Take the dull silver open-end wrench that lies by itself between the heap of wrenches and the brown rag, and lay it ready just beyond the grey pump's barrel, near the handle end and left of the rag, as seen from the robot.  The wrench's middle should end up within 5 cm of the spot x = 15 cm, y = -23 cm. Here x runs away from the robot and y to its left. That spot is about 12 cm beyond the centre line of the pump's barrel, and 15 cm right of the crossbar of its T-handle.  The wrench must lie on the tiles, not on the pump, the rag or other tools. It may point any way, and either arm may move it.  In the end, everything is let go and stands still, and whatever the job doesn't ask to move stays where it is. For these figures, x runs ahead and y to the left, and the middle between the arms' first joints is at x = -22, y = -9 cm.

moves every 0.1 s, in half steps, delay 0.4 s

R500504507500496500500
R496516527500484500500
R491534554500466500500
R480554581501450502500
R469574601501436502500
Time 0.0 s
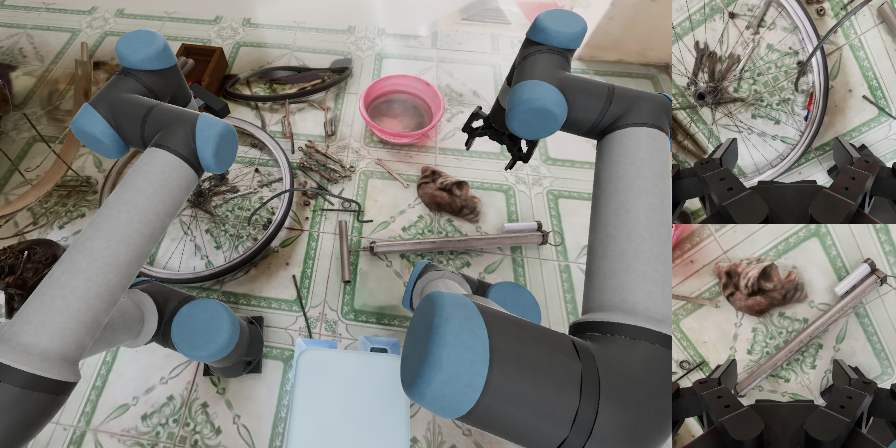C562 R580660374500600498579498439085 L426661368499600499578500438085

R453596612501426502500
R438616615498416501500
R421632609498412501500
R409642598498410501500
R401646582501414502500
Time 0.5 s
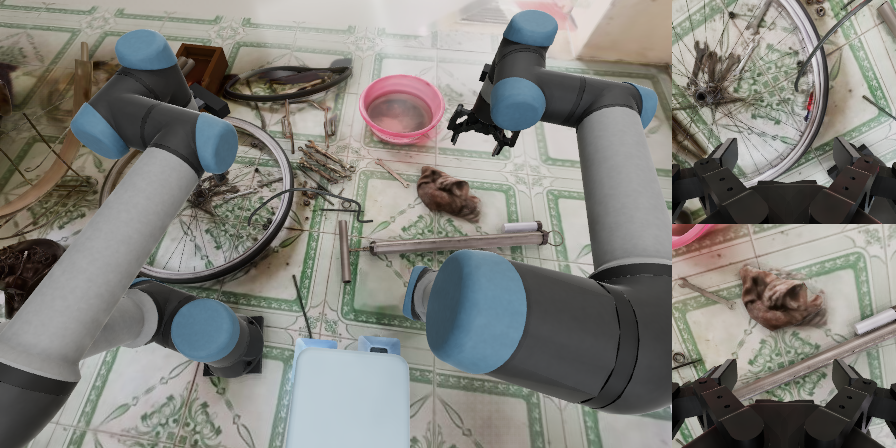C562 R575672393500600499596499474085 L426661368499600499578500438085

R400646563500418500500
R407636544500426500500
R417620527498438501500
R434594513498454501500
R456562503498470501500
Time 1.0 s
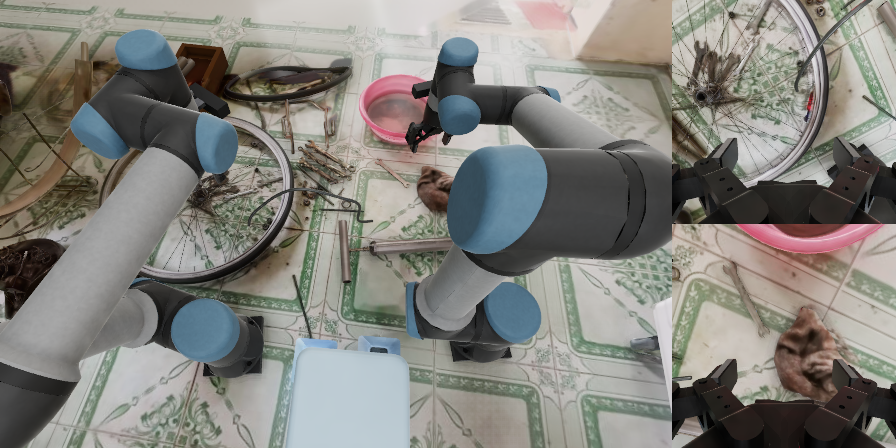C562 R555702415500600500592500540085 L426661368499600499578500438085

R482530498500486500500
R495512496
R501506494
R499504496
R501504494
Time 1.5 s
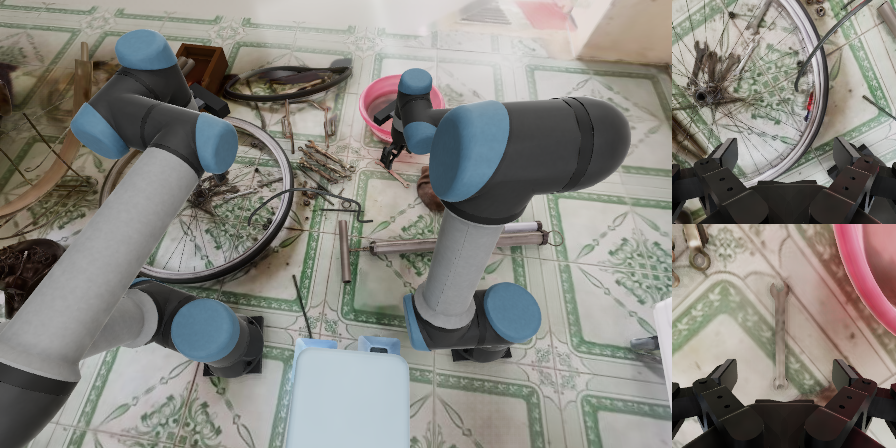C562 R542720419500600501573500569085 L426661368499600499578500438085

R498504494
R499504496
hold
hold
hold
R497528502499502498500
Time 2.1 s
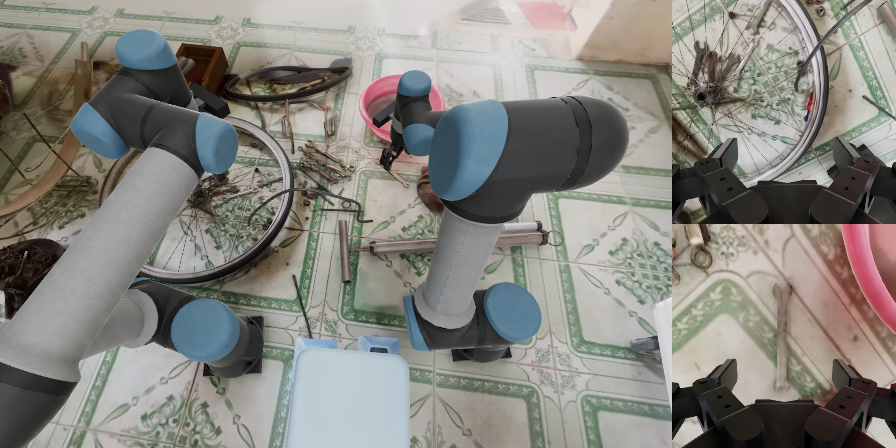C562 R542721419500600501573500569085 L426661368499600499578500438085

R489576505499506498500
R486596505500506500500
R491564501
R497520499
hold
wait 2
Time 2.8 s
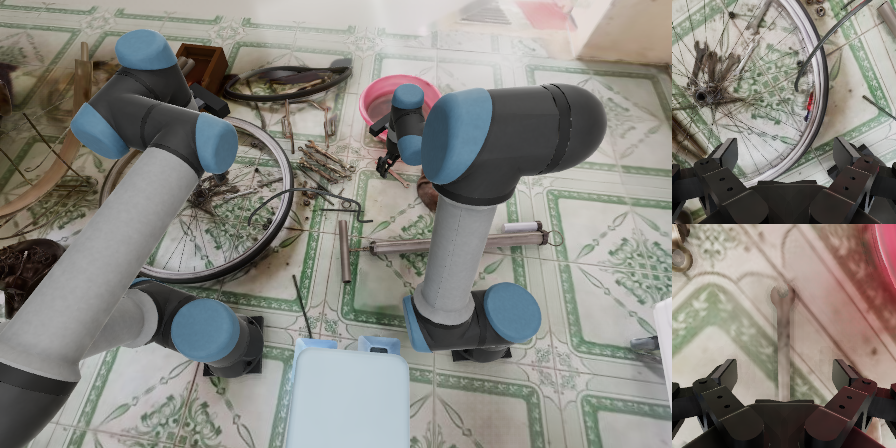C562 R540734419500600500575500567085 L426661368499600499578500438085

R500500500500500500460
R500500500500500500460
R500500500500500500460
R500500500500500500460
R500500500500500500460
R500500500500500500460
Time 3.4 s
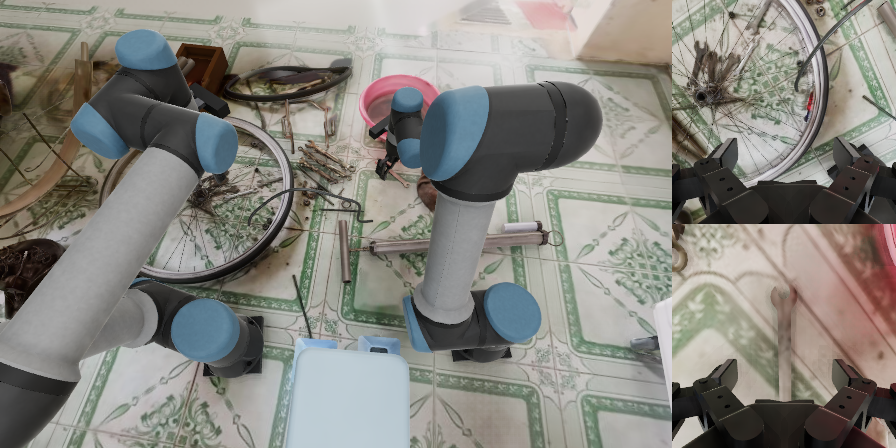C562 R540734419500600500575500567070 L426661368499600499578500438085

R500500500500500500469
R500500500500500500478
R500500500500500500478
R500500500500500500478
hold
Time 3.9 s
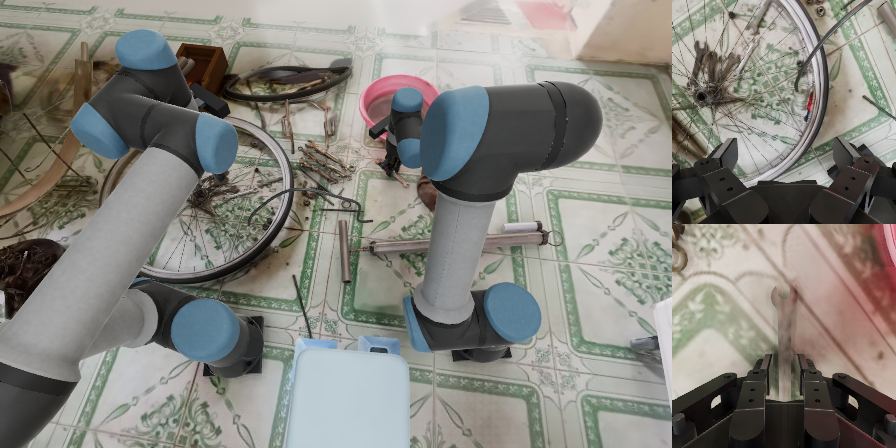C562 R540734419500600500575500567022 L426661368499600499578500438085

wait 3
R500488500
R500476500
R500466500
R499462503
R499470506
R499482506
R499492506
